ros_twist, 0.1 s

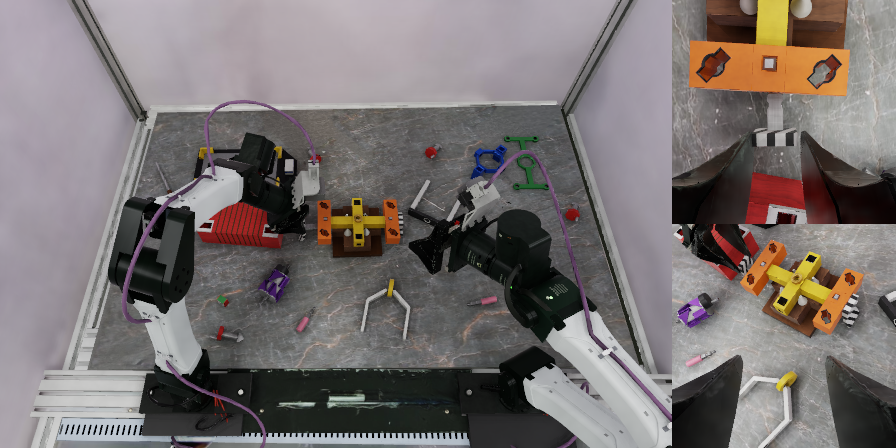R 232 -133 214, 70 64 -32, 57 -77 -28, 60. L 351 111 68, 7 -69 -72, -99 -10 1, 31. Camera -172 6 956, 50 3 -86, 1 -100 -3

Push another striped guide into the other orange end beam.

right_twist: {linear: {x: 0.000, y: 0.000, z: 0.000}, angular: {x: 0.00, y: 0.00, z: 0.00}}
right_gripper: {position: 0.060}
left_twist: {linear: {x: 0.000, y: 0.000, z: 0.000}, angular: {x: 0.00, y: 0.00, z: 0.00}}
left_gripper: {position: 0.018}
